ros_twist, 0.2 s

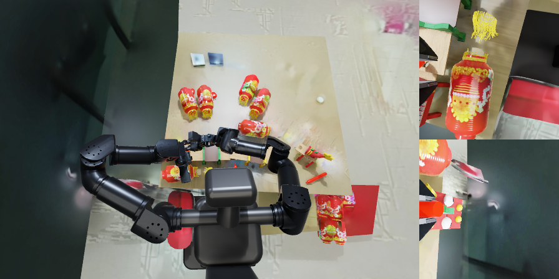R 379 208 200, 0 87 -49, 100 0 0, 19. L 270 186 240, 0 0 -100, -18 98 0, 25. Camera 32 51 1326, 32 0 -95, -3 -100 -1

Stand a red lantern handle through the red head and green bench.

right_twist: {linear: {x: -0.001, y: 0.001, z: -0.005}, angular: {x: 0.00, y: 0.00, z: 0.00}}
right_gripper: {position: 0.000}
left_twist: {linear: {x: 0.000, y: 0.000, z: 0.000}, angular: {x: 0.00, y: 0.00, z: 0.00}}
left_gripper: {position: 0.025}
